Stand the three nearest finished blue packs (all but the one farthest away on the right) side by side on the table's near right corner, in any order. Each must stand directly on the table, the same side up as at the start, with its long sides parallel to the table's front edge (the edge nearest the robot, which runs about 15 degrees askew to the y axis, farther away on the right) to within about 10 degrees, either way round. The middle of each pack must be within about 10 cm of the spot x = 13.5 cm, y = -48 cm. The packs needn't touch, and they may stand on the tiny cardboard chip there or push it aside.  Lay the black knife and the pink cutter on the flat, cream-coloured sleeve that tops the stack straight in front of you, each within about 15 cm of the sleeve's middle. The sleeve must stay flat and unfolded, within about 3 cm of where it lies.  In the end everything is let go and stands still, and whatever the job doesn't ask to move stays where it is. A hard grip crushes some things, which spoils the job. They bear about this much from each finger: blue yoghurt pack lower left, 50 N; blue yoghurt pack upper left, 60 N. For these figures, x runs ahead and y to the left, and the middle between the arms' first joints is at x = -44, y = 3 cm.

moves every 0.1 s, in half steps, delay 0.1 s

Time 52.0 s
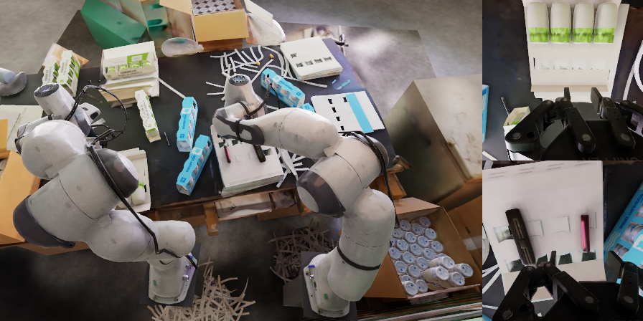C561 R502745411495600499400495493082e566637317 L371735390500600500403500477036e434624299

R358510469500546490500
R354518470500546490500
R352526471500548492500
R368548475500542492500
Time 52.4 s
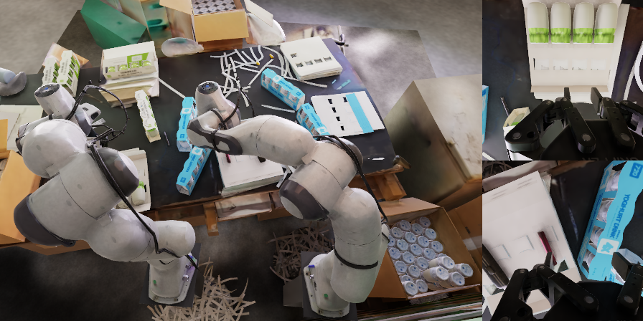C561 R479747404497600499401497515088e555643318 L371735390500600500403500477036e434624299

R385568480501538494500
R428574491499526494500
R461572500499518496500
R487542507502510498500
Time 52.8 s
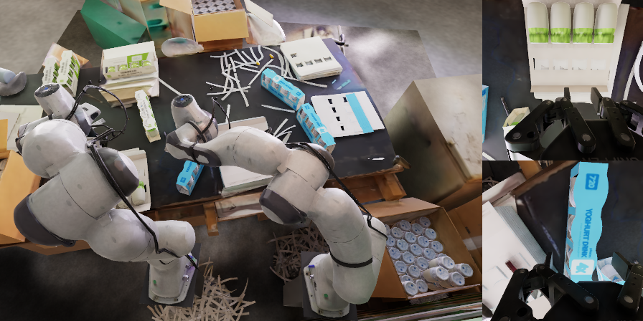C561 R462757399499600499404499530088e545653319 L371735390500600500403500477036e434624299

R498514509502508500500
R501494506502506500500
R501484504500506500500
R503484503500506500500
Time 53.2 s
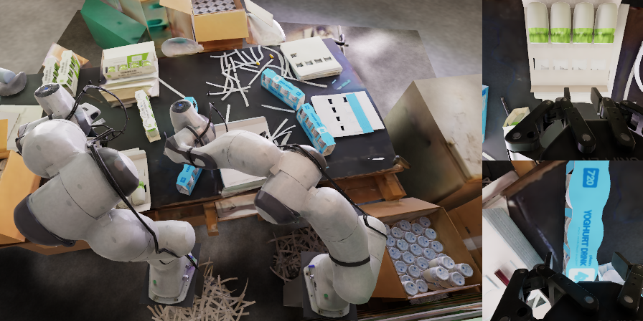C561 R460762400500600499405500531088e542657321 L371735390500600500403500477036e434624299

R505488503500506498500
R506490501
R508494498
R505496497
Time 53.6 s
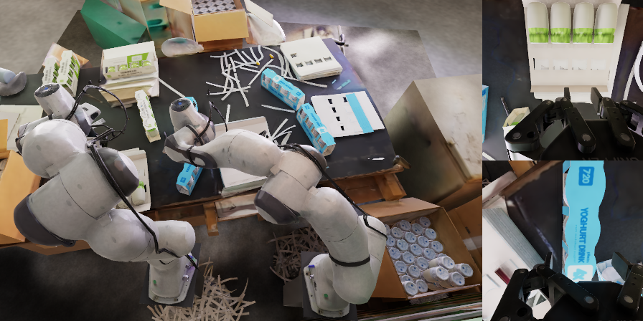C561 R460761401499600500406499533088e542657321 L371735390500600500403500477036e434624299

R505498497
R503498497
R504498499
R502498500
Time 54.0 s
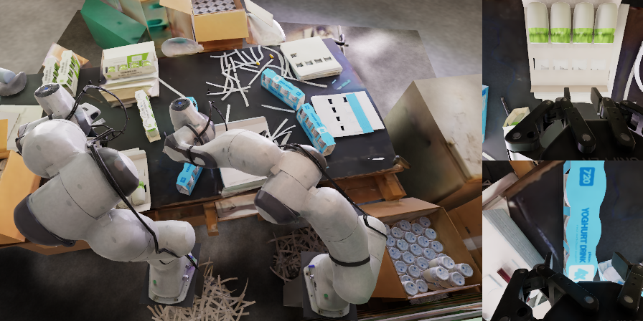C561 R461761401500600499406500534088e542657321 L371735391500600500403500477036e434624299

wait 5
R498516502
R497534505
R495556507502498500500
R493576508
R490580510
R490574508
R489552506
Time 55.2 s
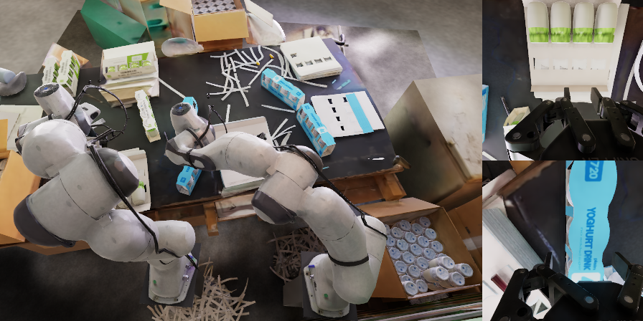C561 R461768401502600499406502533088e540659322 L371735391500600500403500477036e434624299

R487530505
R487514505
R487508505
R487508505499498506460
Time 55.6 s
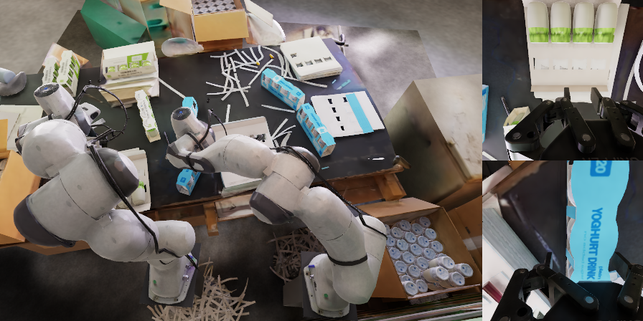C561 R461772401502600500406502533088e539661322 L371735391500600500403500477036e434624299

R487508505499498506460
R489508504499498504460
R493510504499498504460
R498512500498498500460
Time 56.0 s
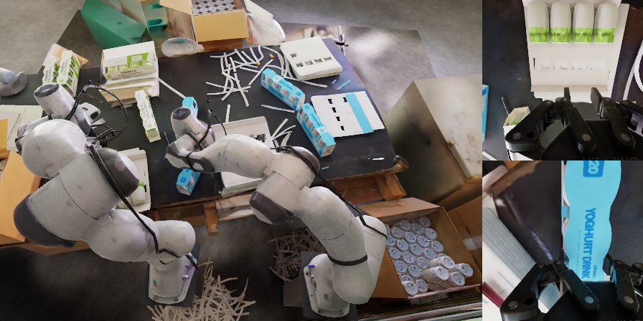C561 R460772401500600500406500533054e539661322 L371735391500600500403500477036e434624299

R500514500498498500460
R500514500498498500460
R500512500498498500460
R500512500
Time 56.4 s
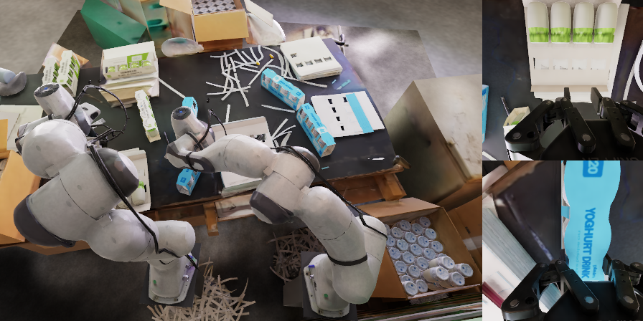C561 R460772401500600500406500533052e539661323 L371735390500600500403500477036e434624299

R500512500
R500512500
R500512500
R500496500
R500478500
R500452500
R500424500
R498406502
R498392502
R500404502
R504422501
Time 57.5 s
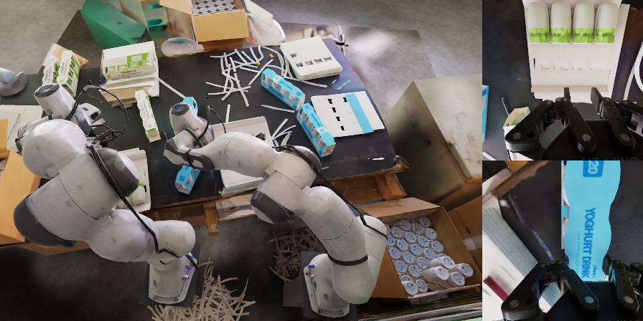C561 R459767401500600499405501533052e540660322 L371735390500600500403500477036e434624299

R506440501
R508452500
R507460503
R506470501
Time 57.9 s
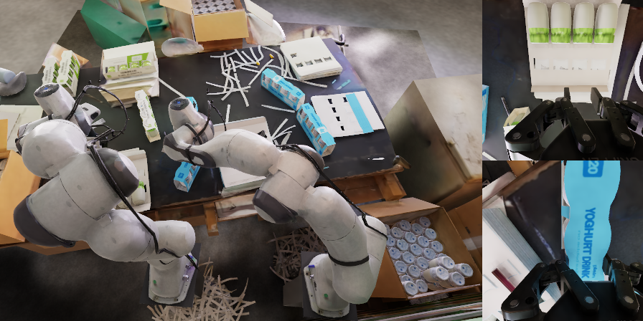C561 R459761402500600498406500533052e541658322 L371735390500600500403500477036e434624299

R504482499
R502496500
R502504500
R502508500
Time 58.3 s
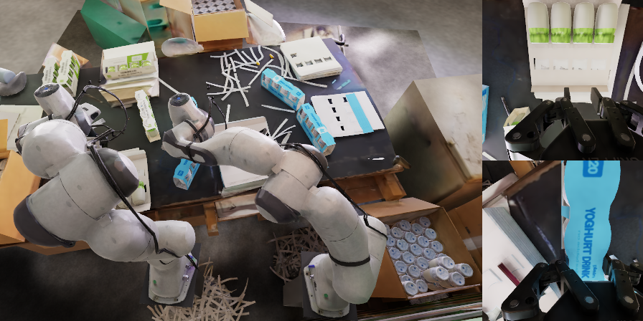C561 R459757402499600499405500532052e542656321 L371735390500600500403500477036e434624299

R502508500
R502506502
R501504504
R499502504
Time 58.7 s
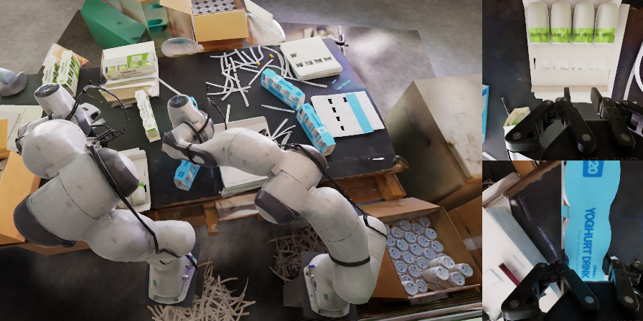C561 R460758401500600499405501532052e542656321 L371735390500600500403500477036e434624299

R497502505
R497502503
R497502503
R497476503
R496450501
R498404500
R500362498
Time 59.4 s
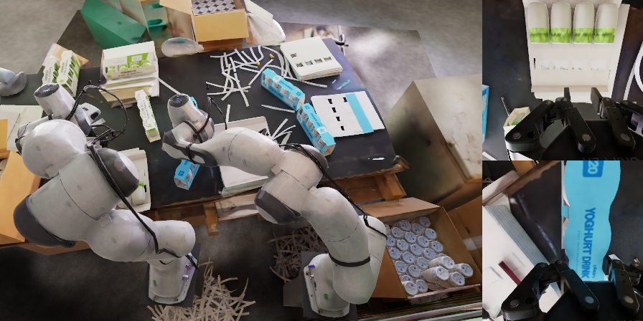C561 R460756402500600500405500532052e543656321 L371735390500600500403500477036e434624299

R544354495498506500490
R586362492498510500490
R641410490498520500490
R678454482496528499490
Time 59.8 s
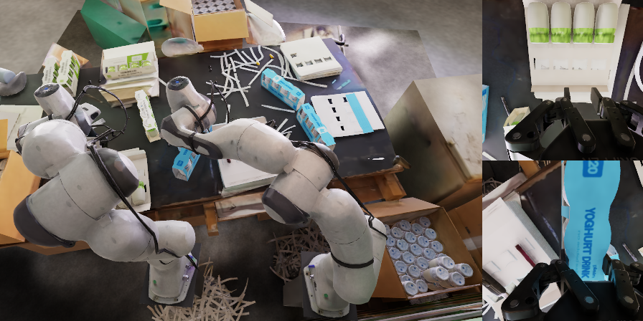C561 R464737404499600502406499535052e548649318 L371735390500600500403500477036e434624299

R699488473494532499490
R701502467496534501490
R695502464497536503490
R690496463497536505490
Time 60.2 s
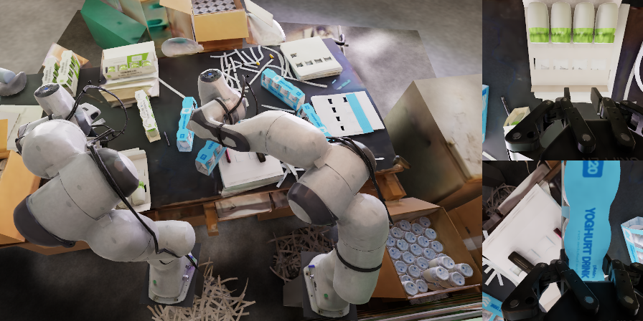C561 R493734406502600501413501550052e563636313 L371735390500600500403500477036e434624299

R685490466499536506490
R684486470499536506490
R682484473499536506490
R681484475499536506490
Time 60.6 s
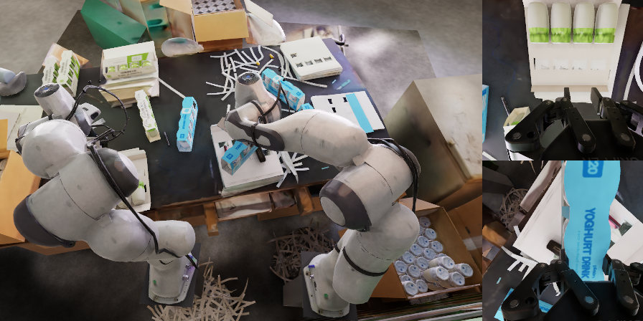C561 R523735404503600500425503566052e579628307 L371735390500600500403500477036e434624299

R677482478502536508490
R676482480504536507490
R674480481504536507490
R672480481504536507490
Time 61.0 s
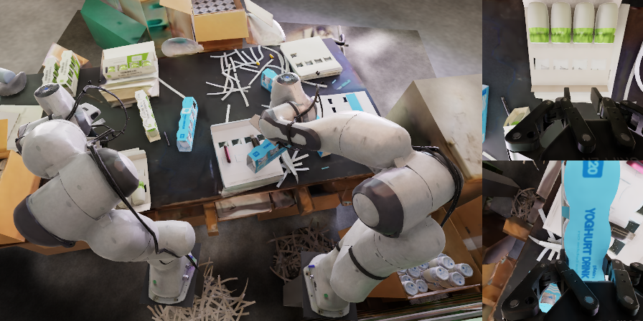C561 R552735403503600499438503579052e594625301 L371735390500600500403500477036e434624299

R670480484504536507490
R669478488504536507490
R670478490505536505490
R671478494505536505490
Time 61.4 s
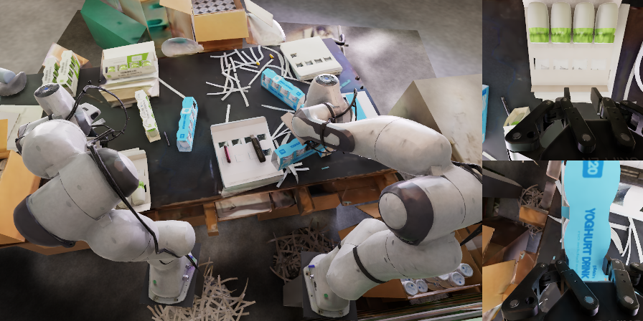C561 R581735402502600498454503589051e605624295 L371735390500600500403500477036e434624299

R669478494505536503490
R669478496505536503490
R669478498505534503490
R672478500505534503490
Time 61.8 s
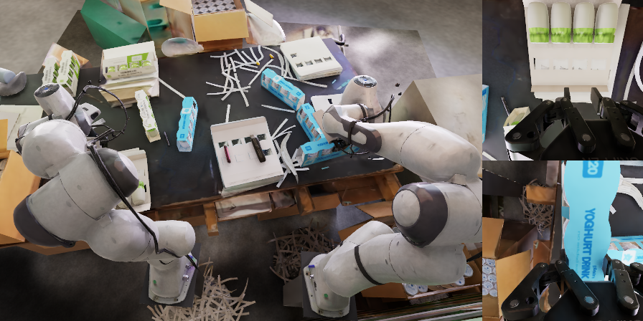C561 R609735400501600498473502596051e611624290 L371735390500600500403500477036e434624299

R675476505504526501490
R678472510504518501490
R677488515504510499490
R676508519
